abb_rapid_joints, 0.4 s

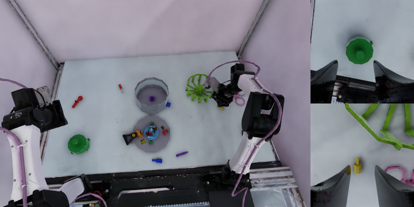R joints -11 114 82 -50 -22 -76, 390 -360 44, 20 33 -92, 90 -43 4, 35. L joints 19 69 70 -61 2 4, 248 390 212, 49 12 -86, 25 -97 1, 55. Camera -91 5 923, 49 -2 -87, -7 -100 -1
T_ROB_R: MoveAbsJ [-11.3,114.2,81.9,-50.5,-21.8,-75.8], vmax, fine, tool0;
T_ROB_R: g_MoveTo 34.6;
T_ROB_L: MoveAbsJ [18.9,68.9,70.1,-61.2,2.0,4.2], vmax, fine, tool0;
T_ROB_L: g_MoveTo 54.7;

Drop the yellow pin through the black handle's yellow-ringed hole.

T_ROB_R: MoveAbsJ [-10.4,116.0,79.0,-47.0,-21.9,-74.7], vmax, fine, tool0;
T_ROB_R: g_MoveTo 34.4;
T_ROB_L: g_MoveTo 55.5;
